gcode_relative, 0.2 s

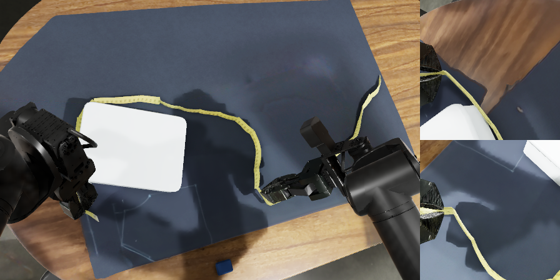R 258 -230 34, -6 44 -90, 63 -68 -38, 3. L 244 175 32, -35 -23 -91, 73 -68 -11, 3. Camera 147 202 851, 27 -34 -90, -10 -94 32

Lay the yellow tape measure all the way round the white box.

T1 G91 G1 X-3.4 Y20.1 Z-1.0 A-0.1 B0.4 C2.0 S0.0
T2 G91 G1 X-2.1 Y-20.2 Z0.0 A-0.5 B0.0 C3.3 S0.0
